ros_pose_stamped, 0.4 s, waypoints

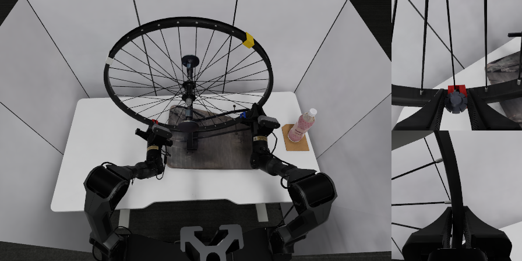R 450 -249 281, 99 -7 11, -3 -95 -32, 13. L 449 166 165, 97 5 -23, -10 -81 -57, 28. Camera -81 11 1035, 50 -2 -87, -4 -100 0
right_pose: {position: {x: 0.4499, y: -0.2486, z: 0.2806}, orientation: {x: -0.652, y: 0.134, z: -0.740, w: 0.096}}
right_gripper: {position: 0.0129}
left_pose: {position: {x: 0.4492, y: 0.1664, z: 0.1653}, orientation: {x: -0.752, y: 0.224, z: -0.584, w: 0.207}}
left_gripper: {position: 0.0281}

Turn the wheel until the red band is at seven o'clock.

right_pose: {position: {x: 0.4505, y: -0.2481, z: 0.2827}, orientation: {x: -0.650, y: 0.130, z: -0.742, w: 0.101}}
right_gripper: {position: 0.0080}
left_pose: {position: {x: 0.4499, y: 0.1640, z: 0.1652}, orientation: {x: -0.736, y: 0.168, z: -0.605, w: 0.254}}
left_gripper: {position: 0.0000}
